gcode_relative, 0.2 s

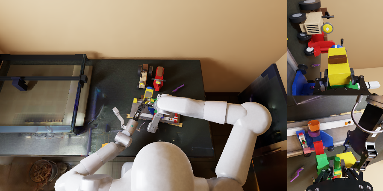R 443 3 161, 33 19 -93, 14 96 25, 15. L 483 46 130, 88 -47 2, -2 0 100, 46. Camera 36 52 1191, 42 0 -91, 0 -100 0

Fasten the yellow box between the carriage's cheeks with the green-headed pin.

T1 G91 G1 X-3.5 Y-2.9 Z9.6 A0.0 B0.0 C0.0 S14.3
T2 G91 G1 X-0.2 Y0.6 Z0.0 A0.0 B0.0 C0.0 S56.6
